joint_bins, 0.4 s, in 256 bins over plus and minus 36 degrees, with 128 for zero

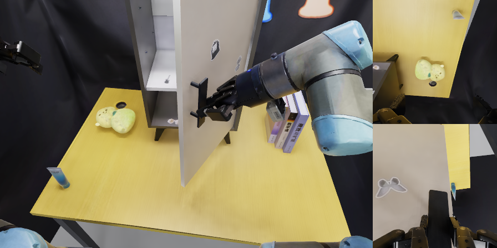R joints 91 -127 127 -114 -47 -58, 297 -36 512, 26 69 -67, -94 35 -1, 31. L joints 72 -127 112 -103 -83 -14, 370 416 568, 47 -1 -88, 2 100 0, 88. Camera -119 -4 896, 69 2 -73, 2 -100 -1

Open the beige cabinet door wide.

99 118 123 188 144 60 0 128 128 128 128 128 128 255
